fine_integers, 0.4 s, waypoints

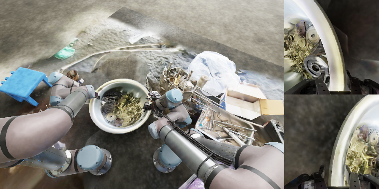R 290 -109 99, 13 40 -91, 28 86 43, 48. L 409 260 102, 8 -50 -86, 23 85 -47, 48. Camera -105 -47 974, 52 -3 -85, -3 -100 1
28989,-10906,9935,4786,29608,6603,4809,40883,26009,10194,3101,28884,-7555,4792

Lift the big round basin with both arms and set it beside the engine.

29014,-10847,9900,4807,29608,6567,48,40779,25900,9932,3095,28898,-7565,1
